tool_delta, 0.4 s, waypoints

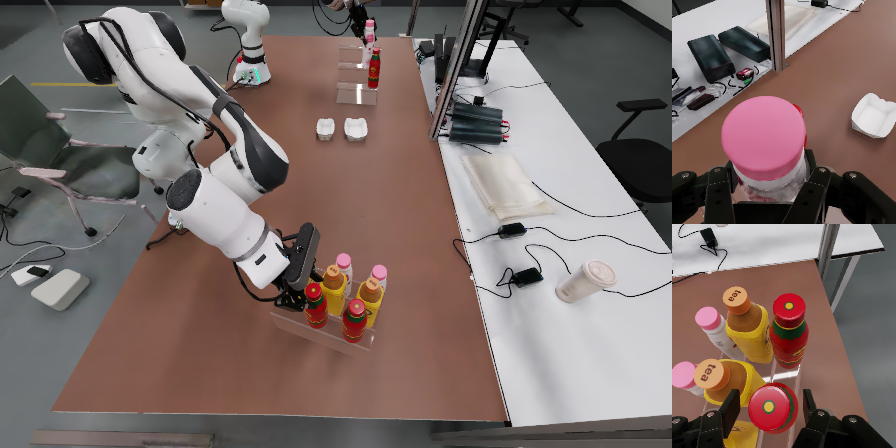R -46 614 265, 52 85 -9, -18 0 -98, 62. L 172 636 1603, 45 70 -56, -78 1 -62, 56. Camera 930, 0 80 59, 100 0 0

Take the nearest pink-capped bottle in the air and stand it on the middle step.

R500500500500500500443 L499500500500499500526
